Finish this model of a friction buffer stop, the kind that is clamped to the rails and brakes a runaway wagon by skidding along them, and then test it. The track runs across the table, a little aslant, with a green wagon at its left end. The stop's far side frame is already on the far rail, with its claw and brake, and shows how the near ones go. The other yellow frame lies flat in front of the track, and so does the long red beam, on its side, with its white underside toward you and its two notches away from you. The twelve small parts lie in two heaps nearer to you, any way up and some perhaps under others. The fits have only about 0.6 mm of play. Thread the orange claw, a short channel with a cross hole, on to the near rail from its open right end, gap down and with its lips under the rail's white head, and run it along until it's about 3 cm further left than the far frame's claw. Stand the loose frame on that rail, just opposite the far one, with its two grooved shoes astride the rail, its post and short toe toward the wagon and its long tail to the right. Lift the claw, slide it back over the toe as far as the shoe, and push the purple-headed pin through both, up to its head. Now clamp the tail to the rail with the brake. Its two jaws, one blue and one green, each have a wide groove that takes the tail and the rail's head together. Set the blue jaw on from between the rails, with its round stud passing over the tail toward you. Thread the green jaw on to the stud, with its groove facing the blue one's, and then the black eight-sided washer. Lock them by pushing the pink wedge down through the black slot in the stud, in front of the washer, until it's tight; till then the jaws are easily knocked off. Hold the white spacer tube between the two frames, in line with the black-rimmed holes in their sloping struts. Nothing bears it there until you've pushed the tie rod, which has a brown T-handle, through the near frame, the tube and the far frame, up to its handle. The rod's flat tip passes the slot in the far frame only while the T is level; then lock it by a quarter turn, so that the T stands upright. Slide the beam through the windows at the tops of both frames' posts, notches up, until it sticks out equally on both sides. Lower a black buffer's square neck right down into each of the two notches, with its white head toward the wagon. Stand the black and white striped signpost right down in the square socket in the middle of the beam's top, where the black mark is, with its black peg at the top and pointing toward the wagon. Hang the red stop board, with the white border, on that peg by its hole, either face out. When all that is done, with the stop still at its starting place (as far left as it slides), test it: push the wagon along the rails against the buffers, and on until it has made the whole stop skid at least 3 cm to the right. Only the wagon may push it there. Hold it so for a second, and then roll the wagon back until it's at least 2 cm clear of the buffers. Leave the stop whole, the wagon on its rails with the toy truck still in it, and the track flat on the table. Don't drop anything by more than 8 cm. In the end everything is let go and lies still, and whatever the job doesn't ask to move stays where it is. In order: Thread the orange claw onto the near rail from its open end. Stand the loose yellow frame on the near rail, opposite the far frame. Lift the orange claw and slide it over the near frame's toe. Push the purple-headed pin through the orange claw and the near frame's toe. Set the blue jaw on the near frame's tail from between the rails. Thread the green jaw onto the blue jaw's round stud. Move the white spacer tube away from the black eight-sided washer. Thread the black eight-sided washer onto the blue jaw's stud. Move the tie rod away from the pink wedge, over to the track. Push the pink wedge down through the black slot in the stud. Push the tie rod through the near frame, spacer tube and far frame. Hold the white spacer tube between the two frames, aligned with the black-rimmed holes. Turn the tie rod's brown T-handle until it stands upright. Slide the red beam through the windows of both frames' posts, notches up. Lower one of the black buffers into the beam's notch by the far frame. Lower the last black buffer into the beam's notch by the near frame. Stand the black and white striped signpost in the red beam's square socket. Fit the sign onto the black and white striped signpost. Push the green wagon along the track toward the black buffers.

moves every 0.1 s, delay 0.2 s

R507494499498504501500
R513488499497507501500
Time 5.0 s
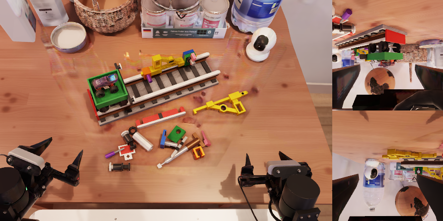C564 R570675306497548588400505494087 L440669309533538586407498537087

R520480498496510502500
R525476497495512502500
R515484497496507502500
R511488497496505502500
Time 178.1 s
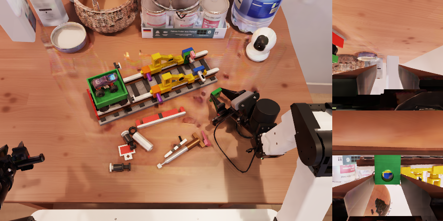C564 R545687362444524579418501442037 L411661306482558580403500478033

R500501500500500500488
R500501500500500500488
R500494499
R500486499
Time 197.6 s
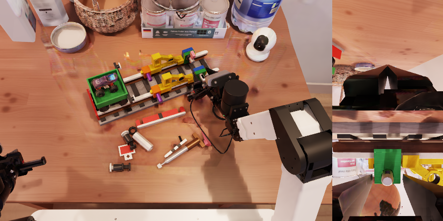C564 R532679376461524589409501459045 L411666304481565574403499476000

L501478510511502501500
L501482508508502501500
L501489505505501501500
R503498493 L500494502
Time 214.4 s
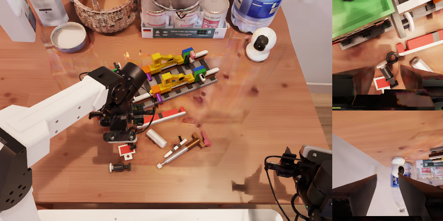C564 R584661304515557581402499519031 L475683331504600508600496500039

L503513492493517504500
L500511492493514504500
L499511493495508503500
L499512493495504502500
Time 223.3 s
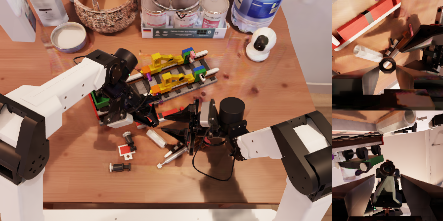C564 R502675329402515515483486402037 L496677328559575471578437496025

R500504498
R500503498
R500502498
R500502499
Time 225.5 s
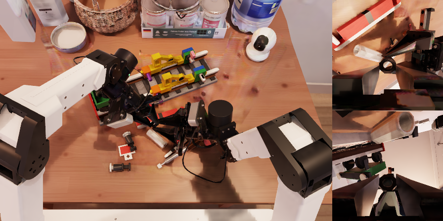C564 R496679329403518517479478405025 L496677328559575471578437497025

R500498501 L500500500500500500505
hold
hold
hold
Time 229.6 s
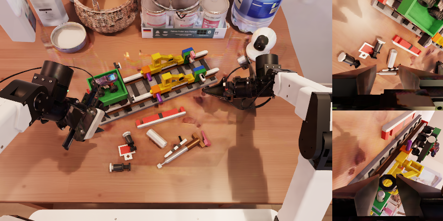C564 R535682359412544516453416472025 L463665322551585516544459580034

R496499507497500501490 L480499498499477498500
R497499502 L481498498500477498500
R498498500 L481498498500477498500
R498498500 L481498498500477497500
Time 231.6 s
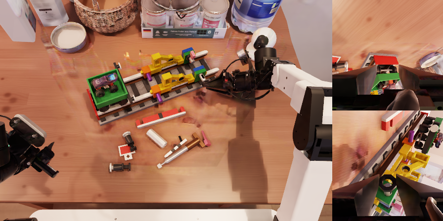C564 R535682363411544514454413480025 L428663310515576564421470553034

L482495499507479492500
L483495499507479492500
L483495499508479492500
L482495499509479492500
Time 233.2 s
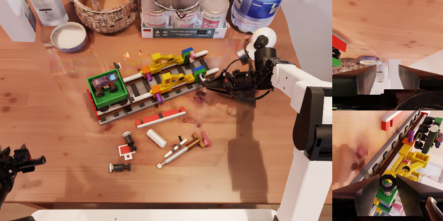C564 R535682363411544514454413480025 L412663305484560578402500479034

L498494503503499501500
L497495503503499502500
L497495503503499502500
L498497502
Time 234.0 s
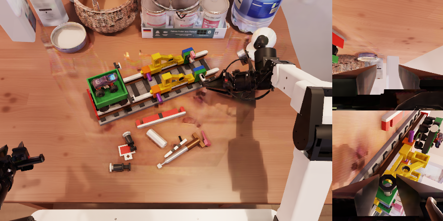C564 R535682363411544514454413480025 L411661306482558580402500478034

R497499506
R498499504
R498500504
R498500506
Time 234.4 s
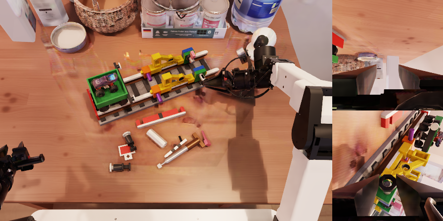C564 R535682364411543514454413480025 L411661306482558580403500478034

R497500507
R497500506
R499500504
hold
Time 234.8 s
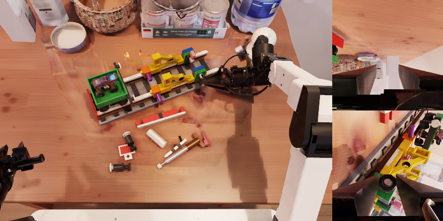C564 R534682366411543514455413480025 L411661306482558580403500478034

hold
hold
R499500503501501500490
R498500505
R497500506502502500490
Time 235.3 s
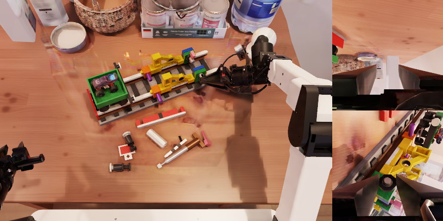C564 R533682367411543514455413481025 L411661306482558580403500478034

R498501507
R498501507502502500490
R498501507
R499501505
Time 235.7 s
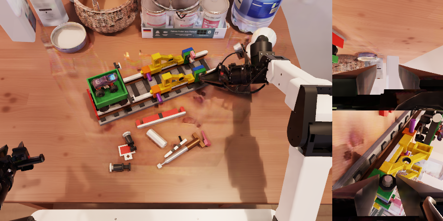C564 R532682369411543516455413480025 L411661306482558580402500478034

R500500503
hold
hold
hold
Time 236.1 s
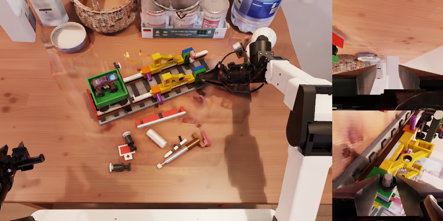C564 R532682370411542517455413480025 L411661306482558580402500478034

hold
R501500503
R500500504
R501500503
R501499503
R501500503
R501500503
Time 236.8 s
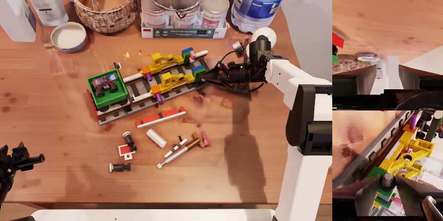C564 R532682370411542517455413481025 L411661306482558580402500478034

R501500503
R501500503
R501500503
R501500503
R500500503
R501500503
R500500503
R500500503
R500500502
R500500502502501499514
R501500503502501499509
R500500501501501500505
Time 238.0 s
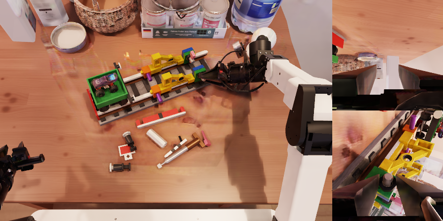C564 R532682371411542517455413481026 L411661306482558580402500478034

hold
hold
hold
hold
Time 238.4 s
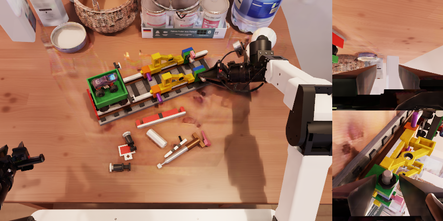C564 R532682371411542518455413480033 L411661306482558580403500478034

hold
R507496497498499500500
R514493494497499500500
R519489492497499501500
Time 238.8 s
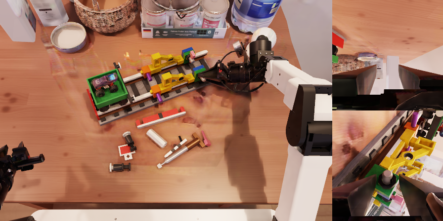C564 R532682371411542519454413480033 L411661306482558580403500478034

R518488489496499502500
R512486482495496496500
R508485476494494490500
R501490469493493484500
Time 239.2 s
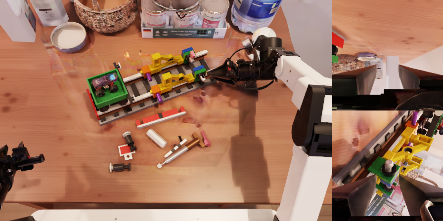C564 R539679371413545519451415479033 L411661306482558580403500478034

R496496466493493482500
R492501464493493482493
R492503463494493482493
R491505463494493481500
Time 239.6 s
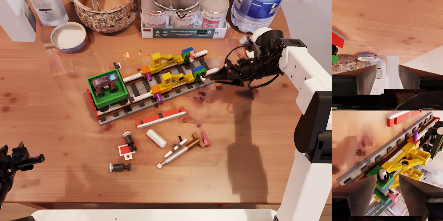C564 R540675363424564511435427478032 L411661306482558580403500478034

R490505463495492481500
R489506462496492481500
R490507462496492481500
R490507464497493482500
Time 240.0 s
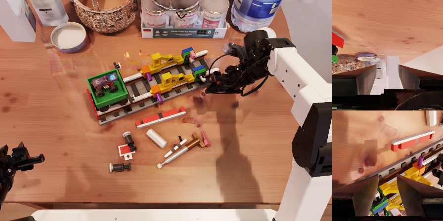C564 R536676352443582504421446471027 L411661306482558580403500478034

R491508464497493482500
R491509465498493481500
R492510465498493481500
R493511467499492481500
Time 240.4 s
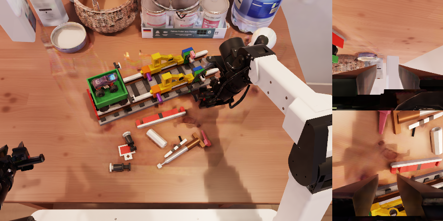C564 R532678342465594501414468461027 L411661306482558580403500478034

R495511470499493482500
R499508478498496488500
R501509482498497490500
R502510483499497491500
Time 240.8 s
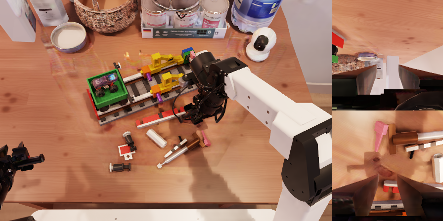C564 R527681333488599502414490450027 L411661306482558580403500478034

R499510483499496491500
R500509485498497492500
R502506488498499495500
R503508489496500497500
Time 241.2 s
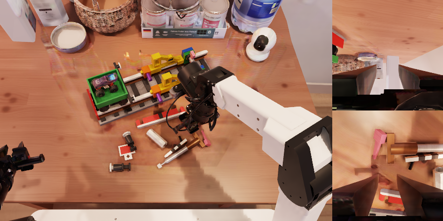C564 R527684330499600505416502445027 L411661306482558580403500478034

R503509490496500498500
R502510489496500498500
R502510489495500498500
R502508490495501499500
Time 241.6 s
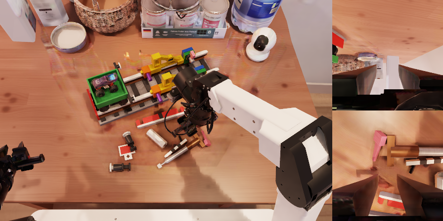C564 R526687329502600507417505444027 L411661306482558580403500478034

R503505490495501499500
R503503490495501499500
R503502490495501499500
R503502490495501499500
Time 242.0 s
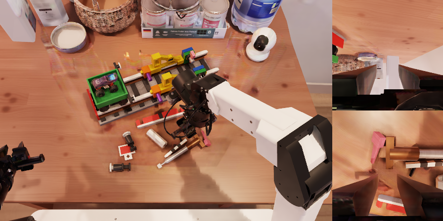C564 R526688329503600507418506444027 L411661306482558580403500478034

R503502490495501499500
R502502492496500499500
R501501494
R500501497
R500501498
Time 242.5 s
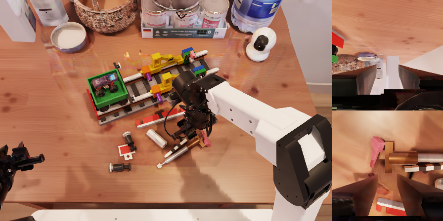C564 R527689327504600504417505444027 L411661306482558580403500478034

hold
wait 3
R500505500
R501511500500501500500
R500513502
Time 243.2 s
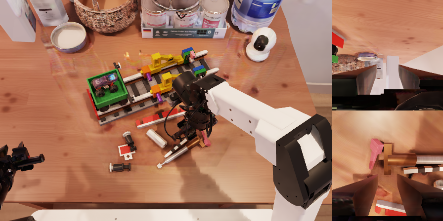C564 R527689327504600502417505444027 L411661306482558580403500478034

R500511503
R500509503
R500509503
R500505503501501501473
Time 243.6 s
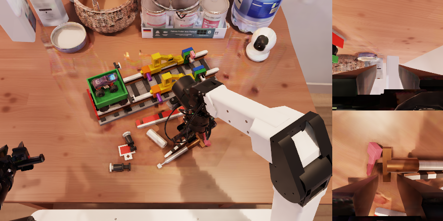C564 R527694326504600502417504444027 L411661306482558580403500478034

R500502503501500501473
R500500502501500501488
R500500502501500500489
R500500502501500500489
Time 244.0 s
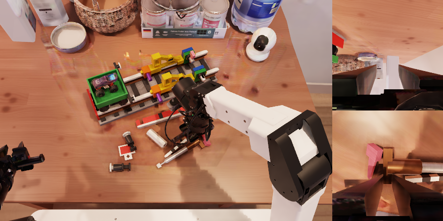C564 R527695326504600502417504444012 L411661306482558580403500478034

R500500502501500500489
R500493502
R500485501
R500478501
R500475500
R501480499
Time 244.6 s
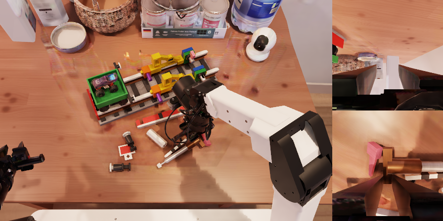C564 R527693327503600502417504444012 L411661306482558580403500478034

R501484498
R500490499
R500494500
R500497500
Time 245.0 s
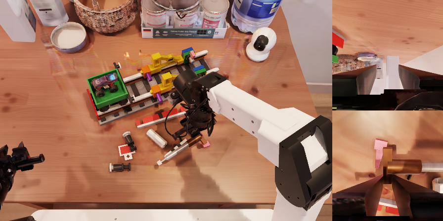C564 R527687327503600502417504444012 L411661306482558580403500478034

R500497500
R500497500
R500497500
R500497500
R499498500
hold
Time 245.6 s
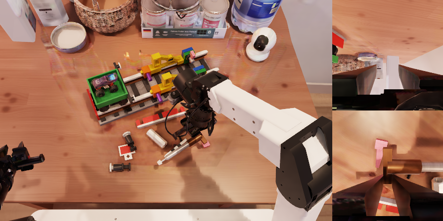C564 R527686327503600502417504444012 L411661306482558580403500478034

hold
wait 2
R507495507
R513490514
R521493522
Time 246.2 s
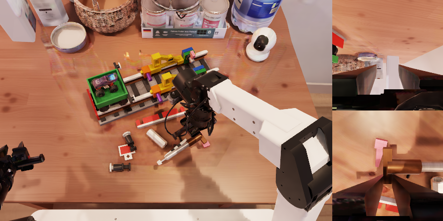C564 R527685327503600503417504444012 L411661306482558580403500478034

R525498526
R527502527498499500490
R526503527
R525504526
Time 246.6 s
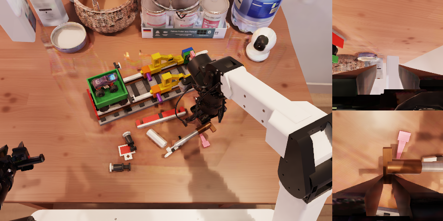C564 R535682336503600504416505446012 L411661306482558580403500478034

R524505526498498501490
R515504516498498501490
R515506516498498501490
R518507520498498501490
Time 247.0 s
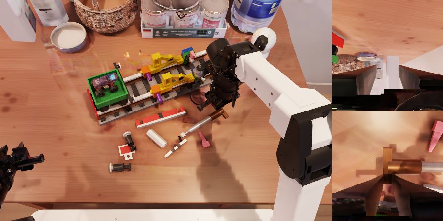C564 R545683346503600503416504446012 L411661306482558580403500478034

R524509525
R516507515
R512510512
R511512512
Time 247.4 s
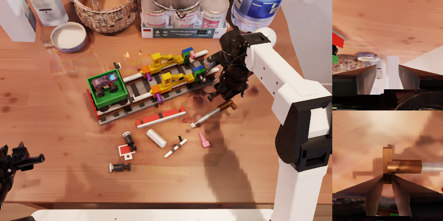C564 R553684355503600503416504446012 L411661306482558580403500478034

R513513513499499502490
R509511510
R504512507
R500513504
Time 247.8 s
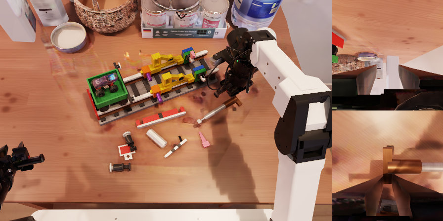C564 R558688359502600502416503445012 L411661306482558580403500478034

R499513502
R500512501
R500510500
R500510500
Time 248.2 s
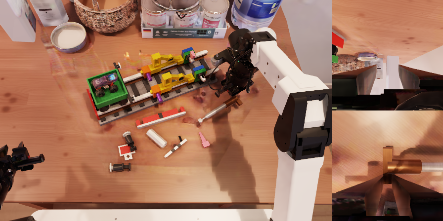C564 R559690361502600502417503445012 L411661306482558580403500478034

R499511499
R499513499
R499510499
R499507499
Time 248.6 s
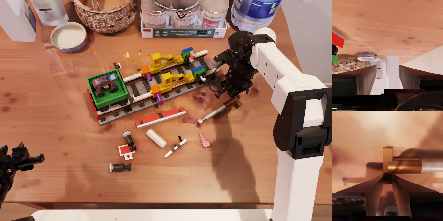C564 R559693361502600502417503445012 L411661306482558580403500478034

R499505499
R499504499
R499504499
R499504499
R499504499
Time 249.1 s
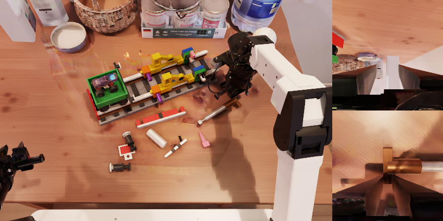C564 R559694361502600502417503445012 L411661306482558580403500478034

R500503500
R500501500
hold
hold
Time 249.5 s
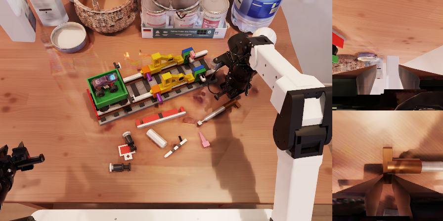C564 R559695361501600501417501444012 L411661306482558580403500478034

hold
R500500500500500500514
R500500500500500500509
R500500500500500500505
hold
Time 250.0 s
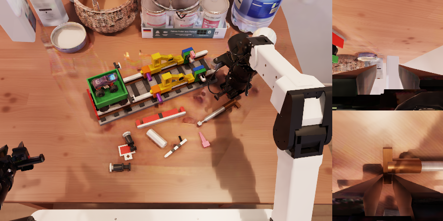C564 R559695361501600501417501444017 L411661306482558580403500478034

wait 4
R500492500
R500484499
R500479498
R499476498
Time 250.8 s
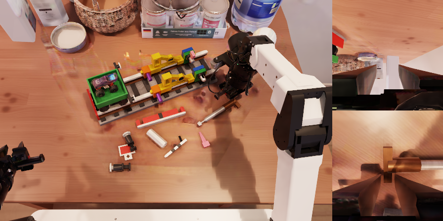C564 R559693361500600501417501444020 L411661306482558580403500478034

R493471487499502500500
R487468475498504499500
R482477467497505499514
R482490465497506499514
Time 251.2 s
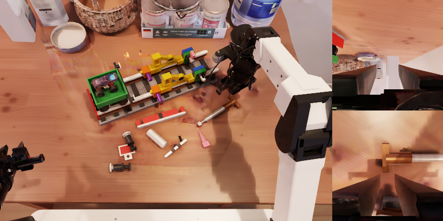C564 R557684358500600501416501445020 L411661306482558580403500478034

R482496465497506499508
R488497479499505499500
R488499480500505499500
R486502474500505499500
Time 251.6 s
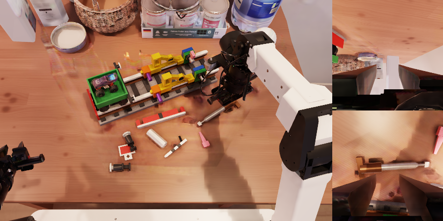C564 R550679346501600497414500449033 L411661306482558580403500478034

R481501468499505498500
R487500480500504499500
R489503480500505499500
R487506475500506498500
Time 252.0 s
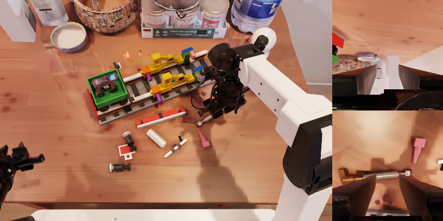C564 R544679336502600495412500453033 L411661306482558580403500478034

R484506472500505498500
R489504482500504499500
R493507488501505499500
R494510488501504499500
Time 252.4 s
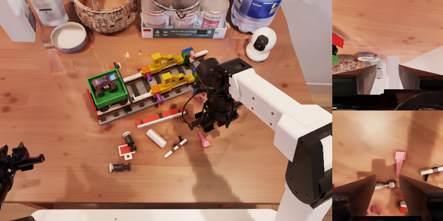C564 R539681326504600494410501456033 L411661306482558580403500478034

R494509489500503498500
R496507492501503499500
R497506493501503499500
R498504496
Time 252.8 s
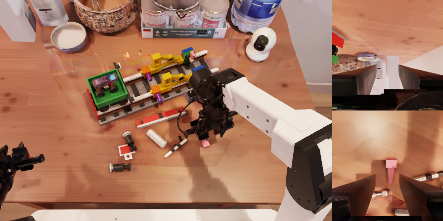C564 R536685322505600493409502460033 L411661306482558580403500478034

R499504498
R501506499
R500507499
R500507499
